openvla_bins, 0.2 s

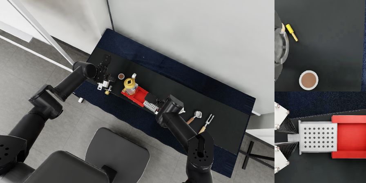R 160 122 1152, 1 12 99, 56 -82 10, 21. L -214 -96 1168, 1 2 100, 95 31 -1, 68. Camera 1174, -1 -25 -97

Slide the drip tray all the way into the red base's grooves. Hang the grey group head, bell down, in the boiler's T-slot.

125 127 129 128 128 128 0 128 128 128 128 128 128 83
